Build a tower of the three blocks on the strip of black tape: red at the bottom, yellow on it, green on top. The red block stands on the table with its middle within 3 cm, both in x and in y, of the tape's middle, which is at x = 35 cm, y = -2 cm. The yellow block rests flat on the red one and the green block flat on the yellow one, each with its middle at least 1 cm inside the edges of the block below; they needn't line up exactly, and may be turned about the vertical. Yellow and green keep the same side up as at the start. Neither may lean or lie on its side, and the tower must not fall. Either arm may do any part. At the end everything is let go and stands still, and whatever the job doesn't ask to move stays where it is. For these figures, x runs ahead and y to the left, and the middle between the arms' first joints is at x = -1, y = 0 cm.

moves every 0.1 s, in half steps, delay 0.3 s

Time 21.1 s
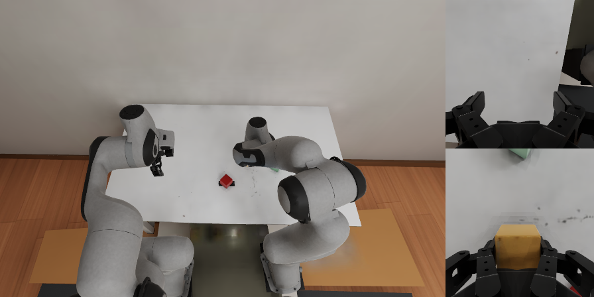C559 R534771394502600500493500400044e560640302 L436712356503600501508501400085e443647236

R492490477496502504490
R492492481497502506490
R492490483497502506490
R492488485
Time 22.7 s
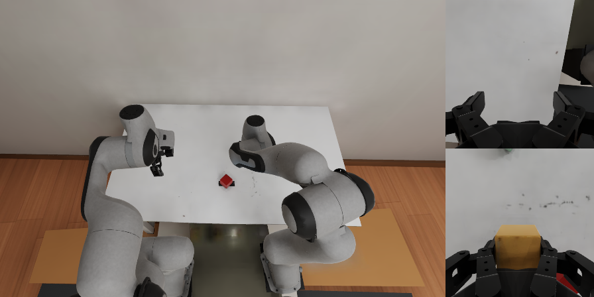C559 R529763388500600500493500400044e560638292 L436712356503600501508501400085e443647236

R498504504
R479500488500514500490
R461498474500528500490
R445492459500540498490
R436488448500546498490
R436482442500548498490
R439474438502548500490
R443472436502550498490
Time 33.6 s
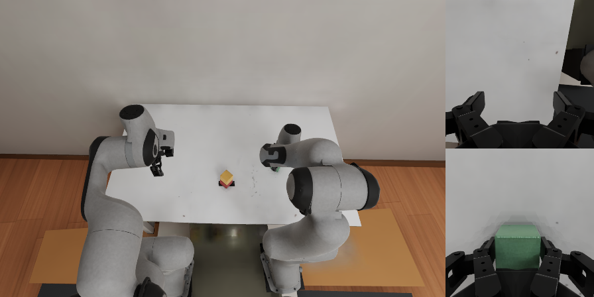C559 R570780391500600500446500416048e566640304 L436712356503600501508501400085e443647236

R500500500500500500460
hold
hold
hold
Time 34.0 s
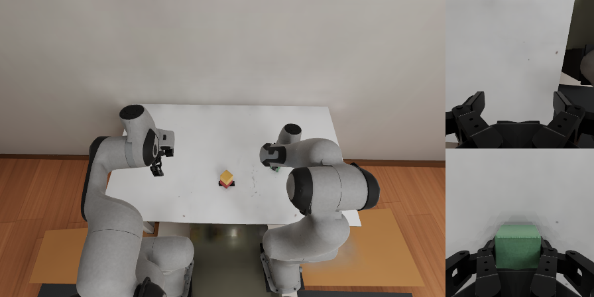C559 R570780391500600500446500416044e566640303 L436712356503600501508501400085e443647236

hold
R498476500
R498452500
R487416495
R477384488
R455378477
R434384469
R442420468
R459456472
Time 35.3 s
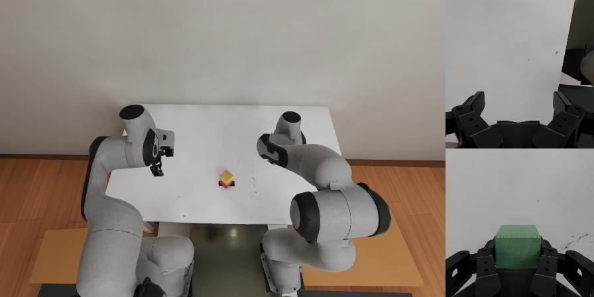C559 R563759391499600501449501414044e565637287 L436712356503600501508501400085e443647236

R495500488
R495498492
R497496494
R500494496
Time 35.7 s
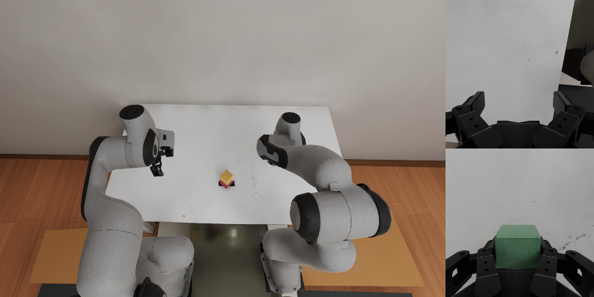C559 R562760389499600500447500415044e565637286 L436712356503600501508501400085e443647236

R502494498
R504494498
R504496498
hold
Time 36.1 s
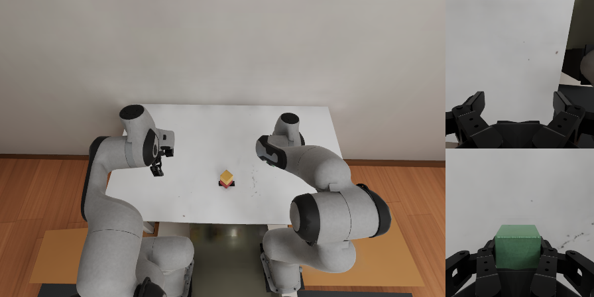C559 R561760388499600500446500416044e565637286 L436712356503600501508501400085e443647236

hold
R504502502
R504502502
R504502502
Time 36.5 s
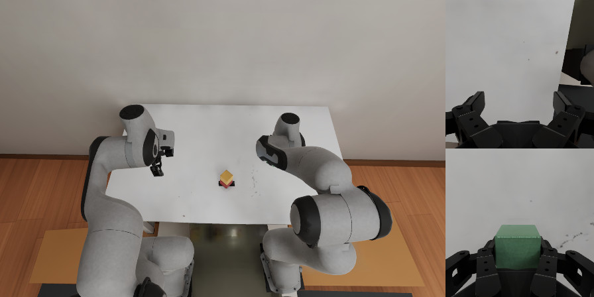C559 R562759388499600500446500416044e565637284 L436712356503600501508501400085e443647236

R504502502
R504502502
R504502502
R504502502
R475498493500502498490
R448496483500504500490
R437494478500506500490
R419488472500506500490
R408480467500508502490
R406476466500510502490
R402472462500510504490
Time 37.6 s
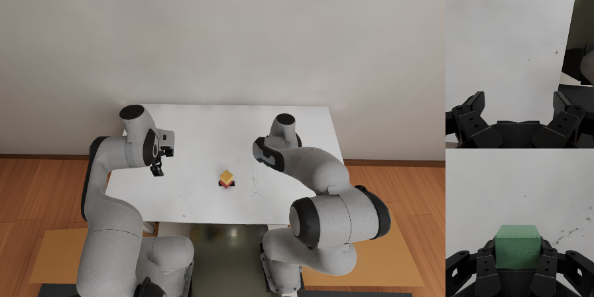C559 R557759387501600500445500416044e564637284 L436712356503600501508501400085e443647236

R399472460500510504490
R402472462501510506490
R399474460501510508490
R397474460501512508490
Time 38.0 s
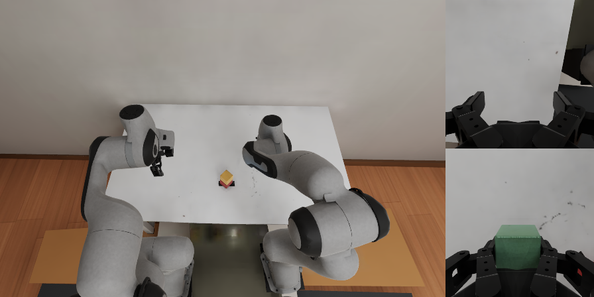C559 R545757383503600500442501418044e563637280 L436712356503600501508501400085e443647236

R402476462501512508490
R400476462499512508490
R395476461499510508490
R398476464499510508490
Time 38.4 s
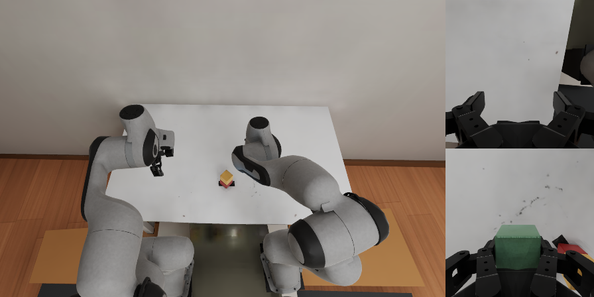C559 R532753378503600501439502421044e562638276 L436712356503600501508501400085e443647236

R394478465499510508490
R396482467497510508490
R409486471497510508490
R419496474495508507490
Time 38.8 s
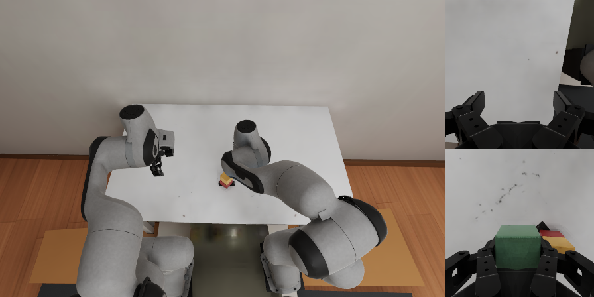C559 R520751373503600501436503423044e561638273 L436712356503600501508501400085e443647236

R431504479495508507490
R440510484495506509490
R451520489493506509490
R459524496493504509490
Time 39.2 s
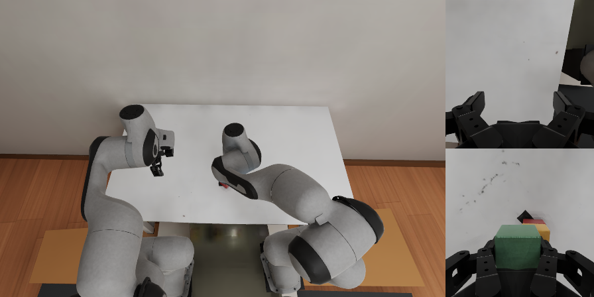C559 R510750369504600503433504426044e560638272 L436712356503600501508501400085e443647236

R464528500495504509490
R466528502495502511490
R468528501495502511490
R470526499497502508490
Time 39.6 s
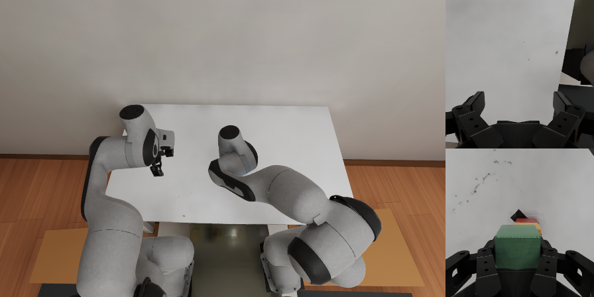C559 R507751368504600502432504427044e559638273 L436712356503600501508501400085e443647236

R472524499497502508490
R472520499497502508490
R474518499497502508490
R474516499497502508490
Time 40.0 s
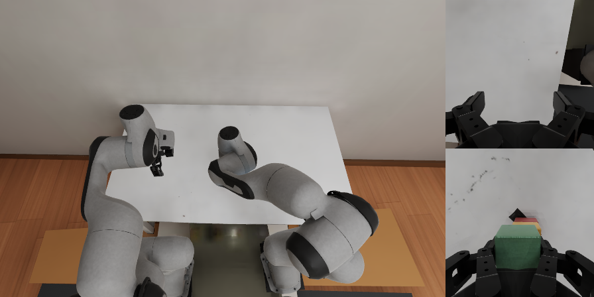C559 R506754368503600501432503427044e559638275 L436712356503600501508501400085e443647236

R474514499497502508490
R476512499497502508490
R476512499499502508490
R476510499499502508490
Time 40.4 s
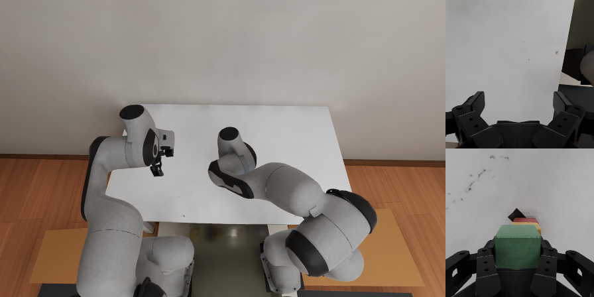C559 R506755368503600501432503427044e559638276 L436712356503600501508501400085e443647236

R478510498499502506490
R484506498
R490504499
R494502499
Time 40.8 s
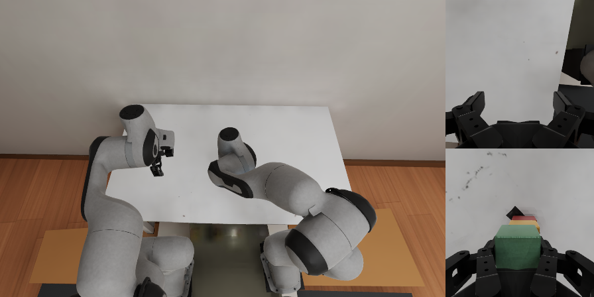C559 R505756368501600501432502427044e558638277 L436712356503600501508501400085e443647236

R496502500
hold
hold
hold
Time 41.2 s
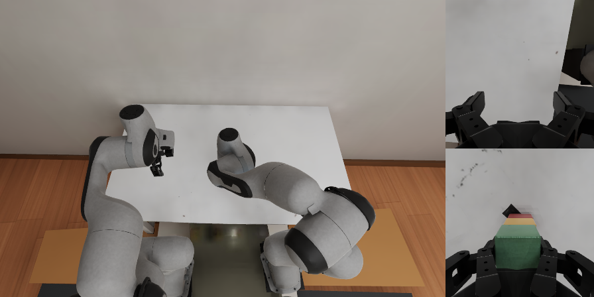C559 R503756368500600501431501427044e558638278 L436712356503600501508501400085e443647236

R498500500498500500518
R498500500498500500518
R498500500498500500518
R500500500500500500512
R500496502
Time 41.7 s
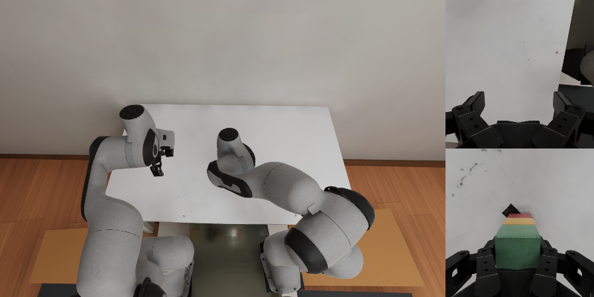C559 R503757368500600500431500427047e558638278 L436712356503600501508501400085e443647236

R502492502
R502492502
R504494500
R504494500
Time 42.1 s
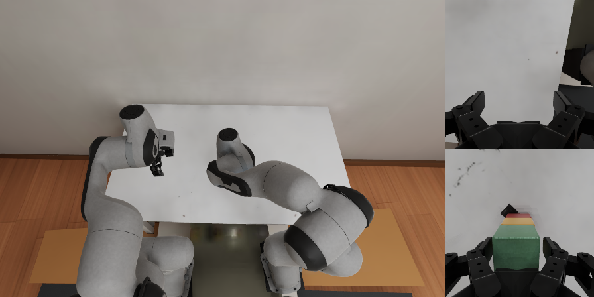C559 R502757368500600500431500427062e558638279 L436712356503600501508501400085e443647236

R506496499
R506496497
R506470497500500500523
R506446497500500500523
R506408497500500500521
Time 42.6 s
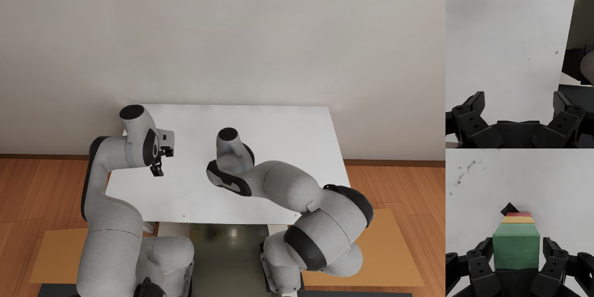C559 R502757368500600500431500427062e558638279 L436712356503600501508501400085e443647236

R506378497500500500508
R506376495
R506386495
R505428493
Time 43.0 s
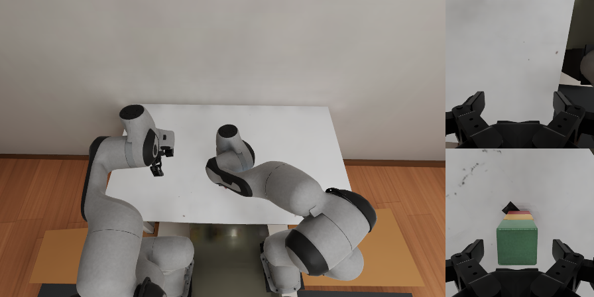C559 R502751368500600500431500428085e559638276 L436712356503600501508501400085e443647236

R505464493
R505492493
R506504495
R506506495
